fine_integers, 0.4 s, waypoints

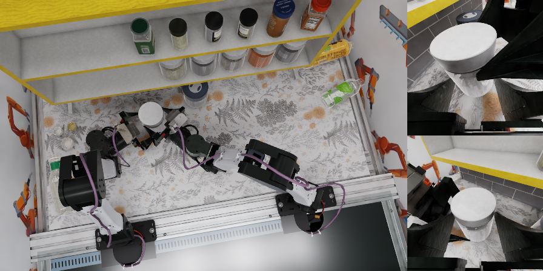R 349 142 106, 78 63 4, 63 -77 -11, 83. L 352 167 51, 42 -91 -6, -90 -41 -14, 84. Camera 36 42 1130, 22 -4 -98, -18 -98 0
34867,14246,10641,-17856,-5277,-17875,8264,35155,16708,5141,15346,-11385,15752,8356

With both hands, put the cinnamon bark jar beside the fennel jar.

30261,16364,16044,-17888,-5483,-17990,6608,30426,18949,10429,15288,-11323,15829,6610
